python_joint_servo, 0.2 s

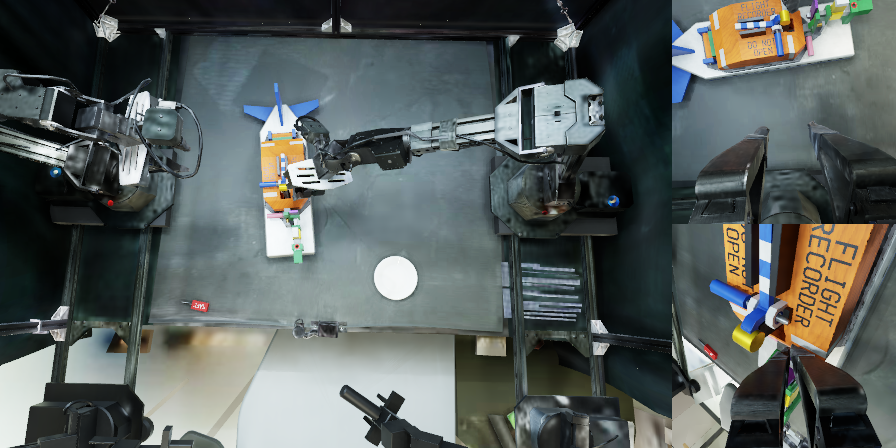R joints -3 21 10 27 26 50, -28 75 92, -18 57 -80, 23 -77 -60, 0. L joints -7 -49 39 4 71 -7, -6 266 257, 0 -48 -88, -100 1 0, 31. Camera -248 -16 963, 18 0 -98, 3 -100 0
right.servo_j([-0.052, 0.364, 0.169, 0.480, 0.447, 0.874])
right.gripper.move(0.000)
left.servo_j([-0.122, -0.850, 0.689, 0.065, 1.233, -0.121])
left.gripper.move(0.031)

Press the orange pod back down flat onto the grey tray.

right.servo_j([-0.068, 0.333, 0.149, 0.466, 0.480, 0.882])
left.gripper.move(0.030)
